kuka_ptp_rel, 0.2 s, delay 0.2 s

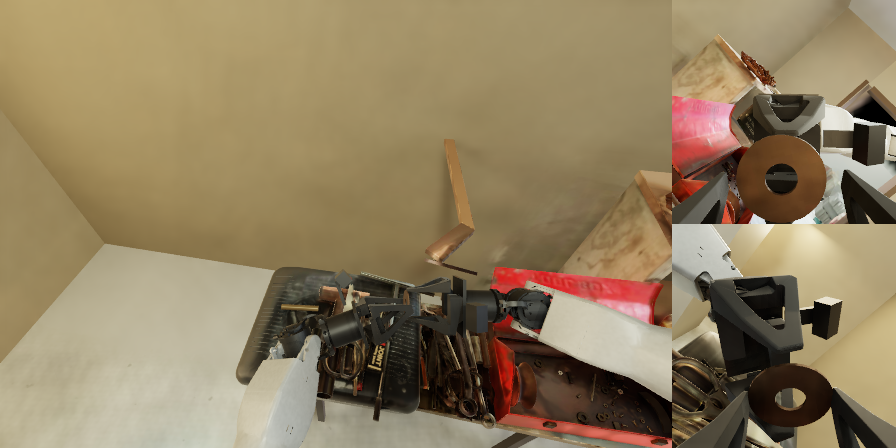R joints -42 -59 76 98 -16 45 20, 482 -81 303, 4 100 -4, 74 0 67, 51. L joints -5 4 -13 -98 41 38 54, 477 -63 300, 25 -94 23, -67 0 74, 69. Torso joints -92. Base. Camera 157 61 862, 69 0 -72, 1 -100 0

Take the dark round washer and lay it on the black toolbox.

R: GRIP(39.7)
L: PTP_REL {A1 0.61, A2 0.76, A3 -1.85, A4 0.18, A5 2.23, A6 -1.07, A7 -1.60}
L: GRIP(69.7)
